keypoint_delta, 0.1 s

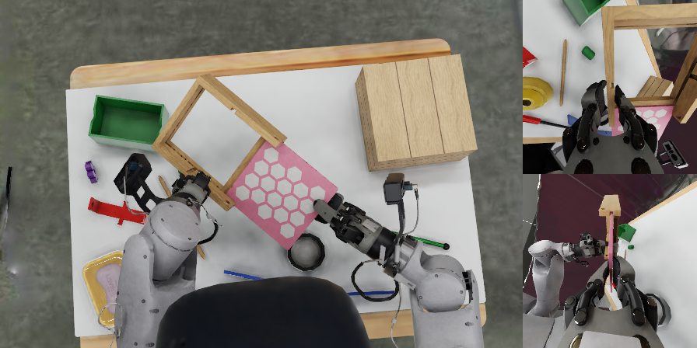R 99 1164 147, -83 4 56, 31 87 39, 5. L -112 1201 194, 12 84 53, 56 -50 66, 13. Camera 1345, 0 99 17, 100 0 0

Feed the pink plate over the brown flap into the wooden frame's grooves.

R498500501502504504499495499 L500500500493506491508493509
